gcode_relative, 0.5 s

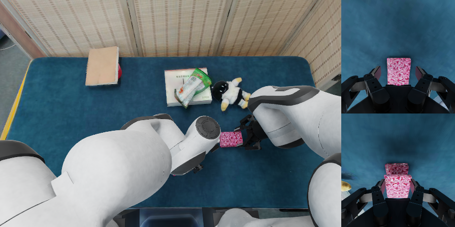R 335 -301 55, 1 42 -91, -100 1 0, 53. L 263 -76 39, -8 14 -99, -87 -49 0, 73. Camera 131 -23 871, 37 -1 -93, -6 -100 -2

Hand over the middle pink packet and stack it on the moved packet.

T1 G91 G1 X0.3 Y0.0 Z-0.8 A0.0 B0.0 C0.0 S38.2
T2 G91 G1 X-0.3 Y0.2 Z-1.1 A0.0 B0.0 C-0.1 S73.4
